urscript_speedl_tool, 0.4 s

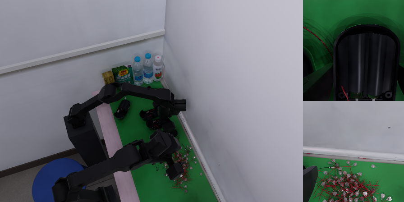R 108 888 343, 70 64 31, 41 -1 -91, 86. L 70 1143 618, 1 100 1, 33 1 -94, 55. Camera 1166, 1 83 55, 100 -1 0

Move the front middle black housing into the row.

speedl(in_tool([0.000, 0.000, 0.000, 0.00, 0.00, 0.00]), a=5) # right
rq_move(0) # right
speedl(in_tool([0.001, 0.001, 0.004, 0.01, -0.02, 0.00]), a=5) # left
rq_move(48) # left
